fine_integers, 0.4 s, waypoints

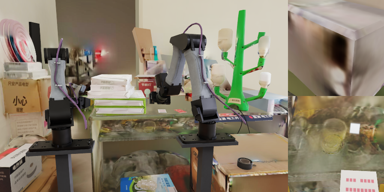R 456 -164 71, 92 -2 -39, -4 -100 -4, 61. L 469 218 71, 52 -85 -8, -85 -53 6, 0. Camera -711 61 315, 98 -12 -18, -12 -99 0
45586,-16430,7075,-26107,872,-17230,6099,46904,21824,7120,16924,-8816,15053,0

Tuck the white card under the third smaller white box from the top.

43518,-18208,2942,-27799,1490,-15744,5996,47316,21872,7204,16876,-9021,15450,0
